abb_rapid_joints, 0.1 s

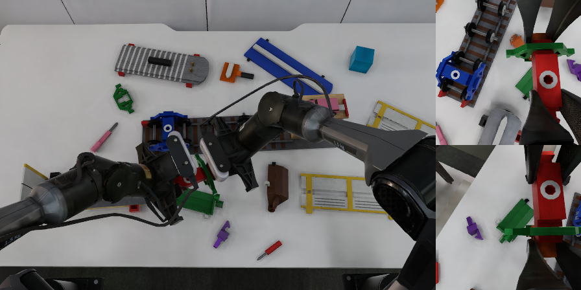R joints 35 113 -69 41 48 -108, 253 10 125, -18 51 -84, 90 43 6, 25. L joints -39 84 -38 -21 25 44, 215 88 151, 22 -38 -90, -90 -43 -4, 26. Camera 11 5 845, 38 0 -92, -2 -100 -1
T_ROB_R: MoveAbsJ [35.1,113.0,-69.3,40.7,48.4,-108.0], vmax, fine, tool0;
T_ROB_R: g_MoveTo 25.3;
T_ROB_L: MoveAbsJ [-39.1,83.6,-37.8,-20.7,25.2,43.5], vmax, fine, tool0;
T_ROB_L: g_MoveTo 26.0;

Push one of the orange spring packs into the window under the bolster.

T_ROB_R: MoveAbsJ [34.4,112.8,-68.7,40.9,48.3,-108.5], vmax, fine, tool0;
T_ROB_R: g_MoveTo 45.0;
T_ROB_L: MoveAbsJ [-39.2,83.3,-37.9,-21.1,24.4,43.5], vmax, fine, tool0;
T_ROB_L: g_MoveTo 0.0;
